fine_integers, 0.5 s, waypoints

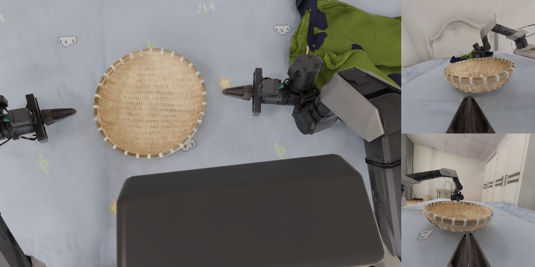R 415 -71 72, 18 98 -9, 98 -17 11, 0. L 407 309 80, 22 -93 -30, -97 -18 -15, 0. Camera 175 23 749, 21 -2 -98, -12 -99 0
41493,-7108,7210,-13674,-12685,-13656,0,40685,30937,7965,15502,-14305,12839,0

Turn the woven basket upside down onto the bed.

41035,-3353,6693,-13713,-12701,-13637,0,40511,26956,7657,15437,-14263,12869,0
